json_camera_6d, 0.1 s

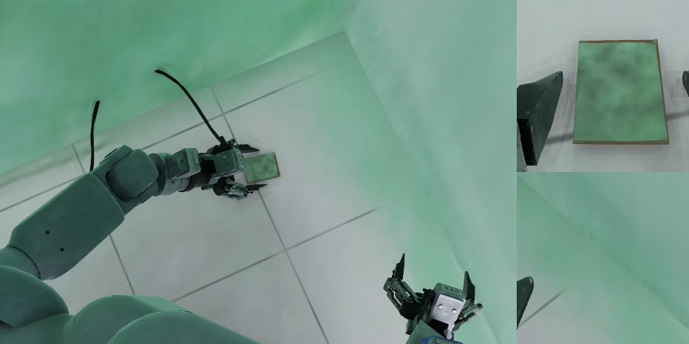R 283 146 1097, 24 -65 72, 96 27 -7, 101. L 3 -8 1340, 75 -5 66, 22 96 -17, 69. Camera 1331, -1 -18 -98
{"right": {"position": [0.283, 0.146, 1.097], "rotation": [0.151, -0.712, -0.686, 0.959, 0.275, -0.074], "gripper": 0.101}, "left": {"position": [0.003, -0.008, 1.340], "rotation": [0.624, -0.277, -0.730, 0.222, 0.959, -0.174], "gripper": 0.069}}

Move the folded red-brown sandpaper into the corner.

{"right": {"position": [0.283, 0.146, 1.097], "rotation": [0.151, -0.712, -0.686, 0.959, 0.275, -0.074], "gripper": 0.101}, "left": {"position": [0.002, -0.008, 1.347], "rotation": [0.626, -0.279, -0.728, 0.225, 0.959, -0.174], "gripper": 0.069}}
